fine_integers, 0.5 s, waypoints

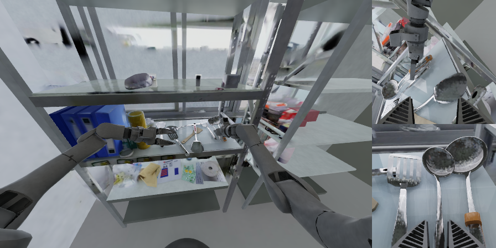R 815 -254 27, 82 5 -57, 7 -100 0, 24. L 567 94 143, 36 -85 -39, -69 4 -72, 57. Base. Camera 51 22 541, 87 -1 -50, -1 -100 1
81463,-25400,2718,-27537,-893,-14438,2443,56655,9385,14256,12686,-21520,16440,5689,0,0,0

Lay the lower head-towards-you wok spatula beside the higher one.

81393,-25278,2240,-27454,-890,-14448,4044,56654,9382,14261,12685,-21520,16431,5812,0,0,-1
